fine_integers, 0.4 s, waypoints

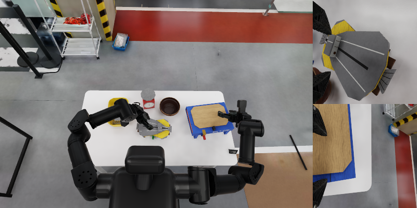R 540 -545 175, 68 21 -71, 16 -98 -14, 82. L 453 -27 135, 3 -51 -86, 94 31 -15, 74. Camera -88 -32 1374, 49 -2 -87, 0 -100 2
54014,-54533,17477,-27388,-1394,-11043,8174,45317,-2658,13526,15687,22606,-5986,7366

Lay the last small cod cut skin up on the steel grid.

54021,-54535,17480,-27387,-1407,-11045,8224,44244,-5975,14023,18801,19558,-5088,7460
